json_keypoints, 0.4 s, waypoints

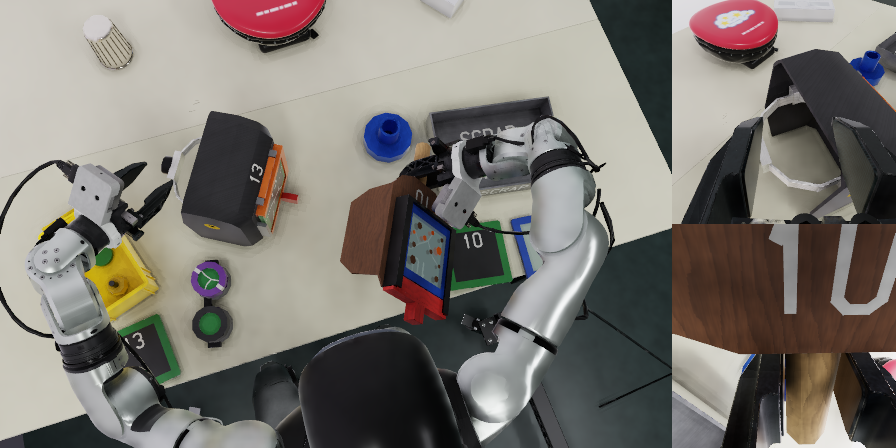R 312 -164 120, 20 69 -70, 45 57 69, 22. L 379 182 223, 59 -72 -37, -77 -64 2, 41. Camera 81 20 955, 23 -7 -97, -28 -96 0
{"right": {"points": [288.4, -246.9, 203.7, 303.0, -176.3, 105.4, 321.7, -152.4, 134.4]}, "left": {"points": [308.0, 268.3, 267.7, 355.4, 162.9, 223.4, 402.2, 201.9, 222.5]}}

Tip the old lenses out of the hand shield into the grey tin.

{"right": {"points": [268.6, -272.7, 199.6, 314.5, -184.2, 132.0, 324.6, -179.1, 148.5]}, "left": {"points": [308.0, 268.3, 267.7, 355.7, 163.1, 223.5, 402.0, 201.6, 222.6]}}
